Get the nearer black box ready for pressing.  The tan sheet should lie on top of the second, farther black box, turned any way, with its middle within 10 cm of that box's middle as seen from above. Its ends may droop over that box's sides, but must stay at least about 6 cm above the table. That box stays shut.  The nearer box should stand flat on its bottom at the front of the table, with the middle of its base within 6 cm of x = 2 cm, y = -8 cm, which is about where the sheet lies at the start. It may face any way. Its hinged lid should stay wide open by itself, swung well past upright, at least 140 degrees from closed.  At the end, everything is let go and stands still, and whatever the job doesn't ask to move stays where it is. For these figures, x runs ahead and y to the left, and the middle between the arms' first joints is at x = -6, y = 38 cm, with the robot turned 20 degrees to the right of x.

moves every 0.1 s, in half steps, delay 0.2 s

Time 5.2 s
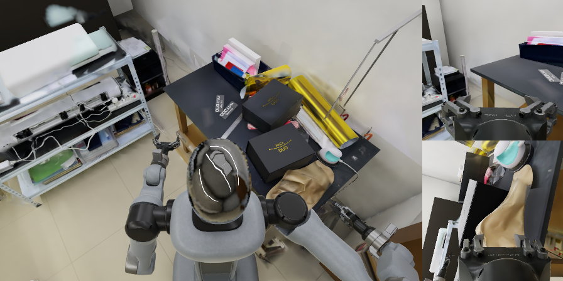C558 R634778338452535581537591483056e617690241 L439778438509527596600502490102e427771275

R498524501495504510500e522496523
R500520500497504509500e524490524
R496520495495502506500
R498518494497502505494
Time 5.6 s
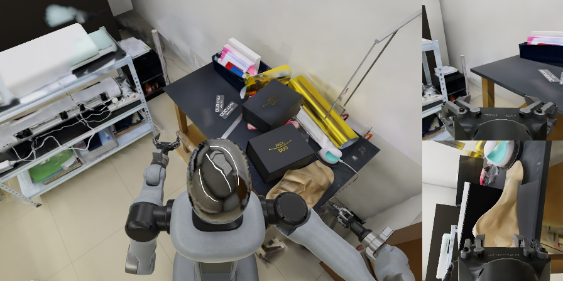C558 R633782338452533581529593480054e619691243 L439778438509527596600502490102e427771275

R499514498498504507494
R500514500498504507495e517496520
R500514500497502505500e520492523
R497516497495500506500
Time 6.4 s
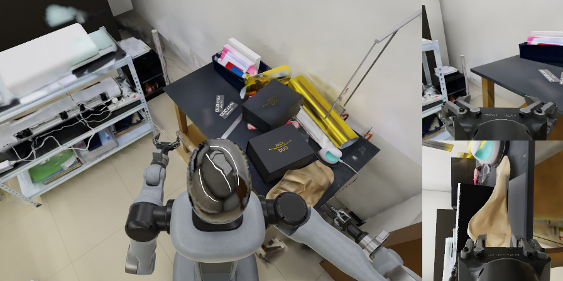C558 R633788337453532582522595476048e624691248 L439778438509527596600502490102e427771275

R500510500497502505500e517494522
R497512497497502505500
R499512496
R500510500499502504500
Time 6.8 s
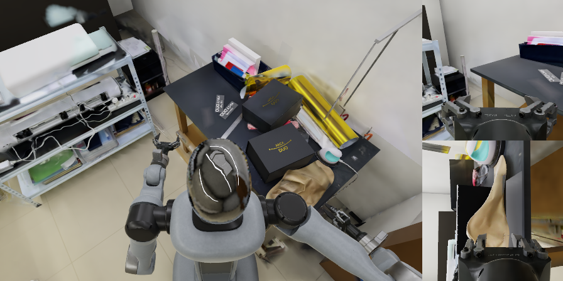C558 R632790337453531583518595474048e626691250 L439778438509527596600502490102e427771275

R500510500497502505500e512502517
R500508500e514496519
R499506498
hold
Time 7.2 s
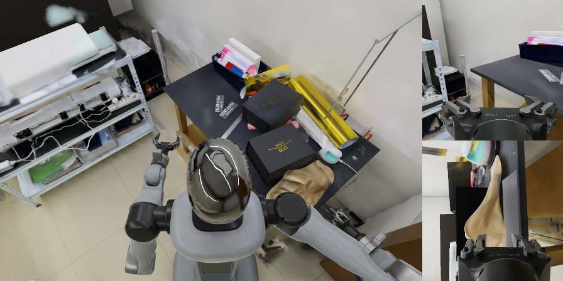C558 R632791337453530583515595473048e627692252 L439778438509527596600502490102e427771275

hold
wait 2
R495504510
R489508518
R483508526
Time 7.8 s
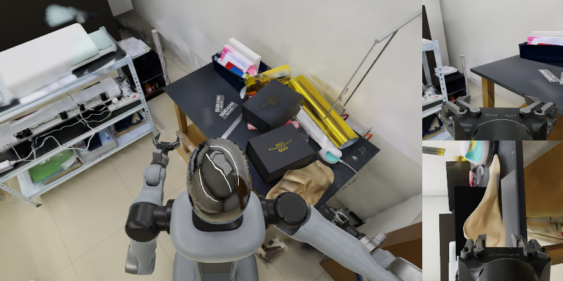C558 R633792337453531583515595473048e627692253 L439778438509527596600502490102e427771275

R486504521
R484506522
R484508524e512502519
R482508529e516500524
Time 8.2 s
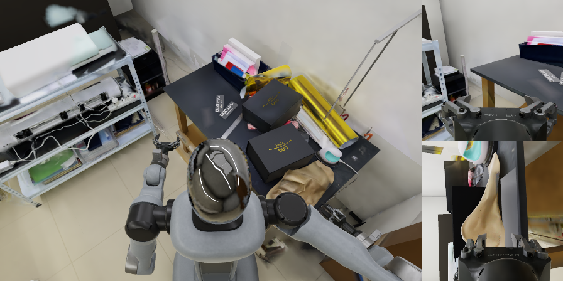C558 R630794341453532583515595472048e628693254 L439778438509527596600502490102e427771275

R483508520
R483508518
R484508524
R482508529
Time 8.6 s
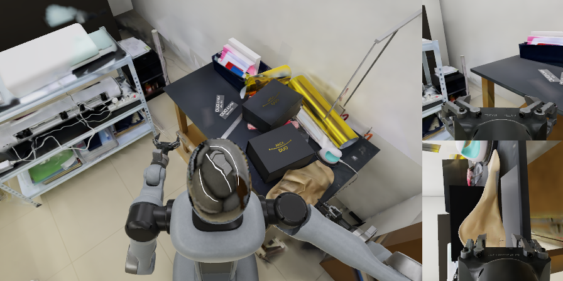C558 R628796345453532583515595473048e630693257 L439778438509527596600502490102e427771275

R486504523e513502521
R491500511503500501466e512496517
R492502502501498502466
R496502499500500500475
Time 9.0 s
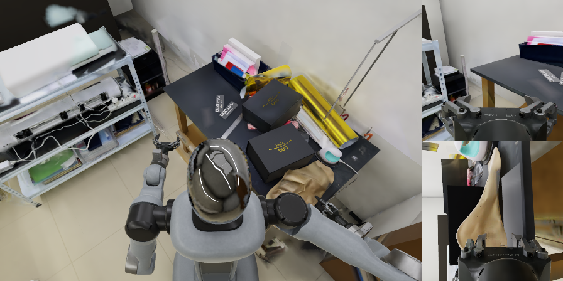C558 R626796349453530583515595474039e631694258 L439778438509527596600502490102e427771275

R499500503500500500491
R499498503500500500495
hold
hold
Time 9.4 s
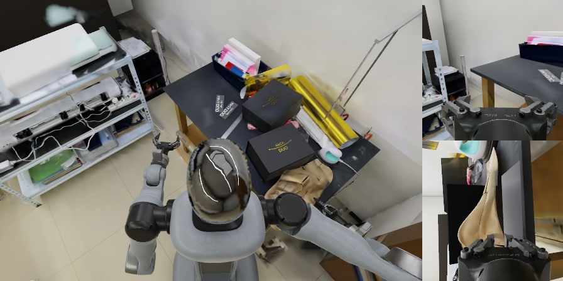C558 R625797349453531583515595473018e632694259 L439778438509527596600502490102e427771275

R499500503500500500506
R503500495500500500490
R507500487
R512490479506500505484
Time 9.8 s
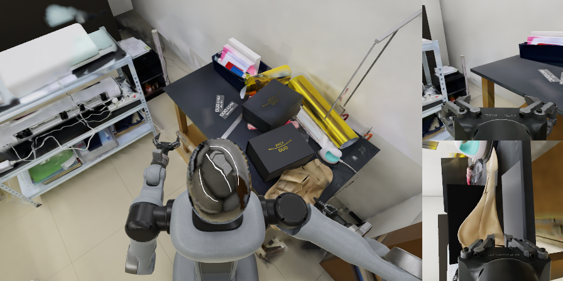C558 R625796349453530583515595474017e631694259 L439778438509527596600502490102e427771275

R516482476513500507487
R515462481518500509490
R510442486521502512490
R506432492521502512490
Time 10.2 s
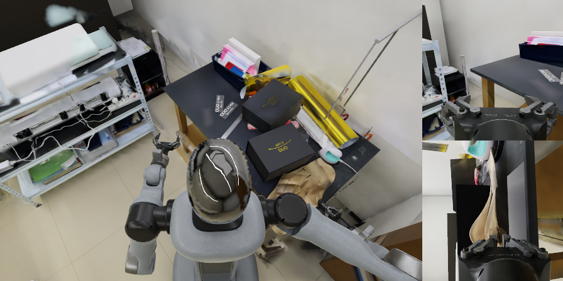C558 R627791346451520585510598483011e631695258 L439778438509527596600502490102e427771275

R505428494521500512490
R497418499518502509490
R490412503513504507490
R483406505512504505490e462462445
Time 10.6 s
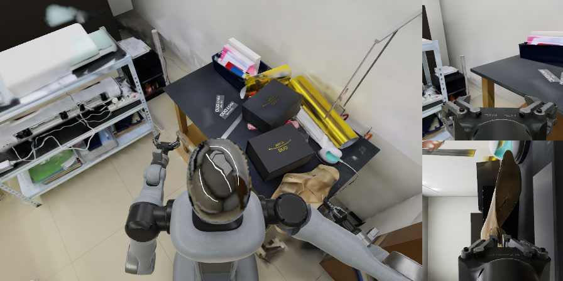C558 R628776346451503587501600497010e628694255 L439778438509527596600502490102e427771275

R482402508512504505490e451472436
R484400509513506507490
R482402510513504507490
R487442506508502504490e468488466
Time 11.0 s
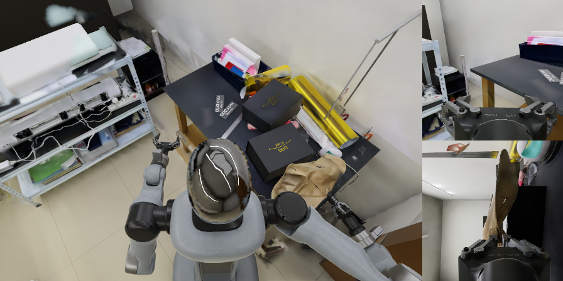C558 R625757347454494589497600505010e622688246 L439778438509527596600502490102e427771275

R494480500e478506477
R500496500
hold
hold
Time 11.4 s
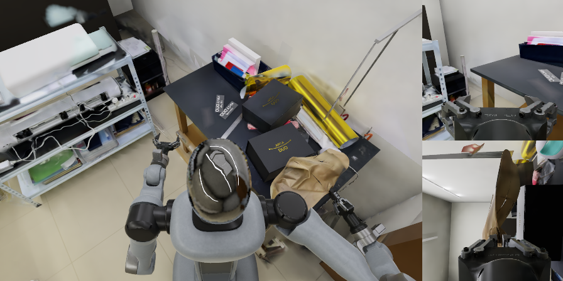C558 R623749348455491589495600508010e618685242 L439778438509527596600502490102e427771275

hold
hold
hold
hold
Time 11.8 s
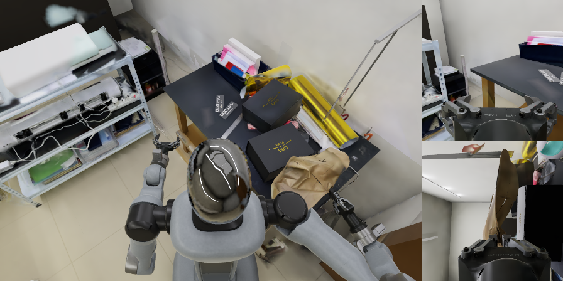C558 R623749348455491589495600508010e618685241 L439778438509527596600502490102e427771275

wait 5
R484458524509502503490
R469418548518506509490
R453412571519506509490e473518473
R447430584517506507490e481532481
R462454566514506504490
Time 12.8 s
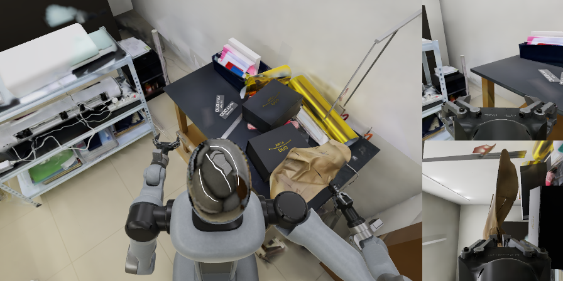C558 R619739356459482590492598516010e616686240 L439778438509527596600502490102e427771275

R473480540507502502490
R486498528
R486500528501502502490
R486500528
